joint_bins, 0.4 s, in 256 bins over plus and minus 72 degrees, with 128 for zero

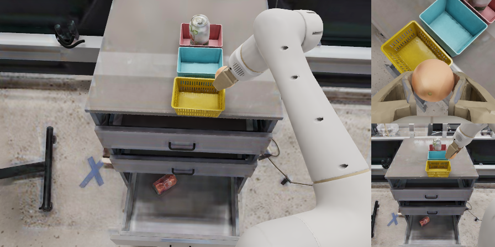R joints 8 26 9 49 9 84 -28, 662 -119 994, 30 33 -89, 71 -71 -2, 52. Camera 144 -20 1627, 51 1 -86, 2 -100 0

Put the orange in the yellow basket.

148 115 125 153 104 116 190 17
